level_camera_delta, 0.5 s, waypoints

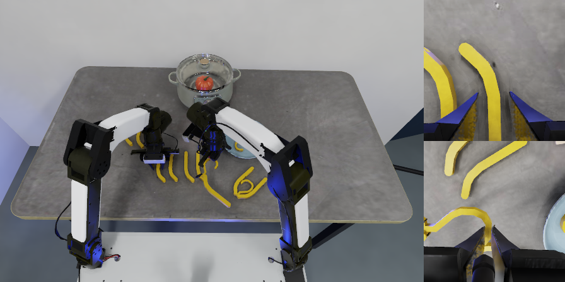R 19 740 444, 2 100 -1, 50 0 86, 6. L -188 838 463, 0 96 -28, -100 -1 -3, 28. Camera 852, 1 82 57, 100 -2 0

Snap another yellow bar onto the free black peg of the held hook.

R499501501500500500494 L501502501500501500472
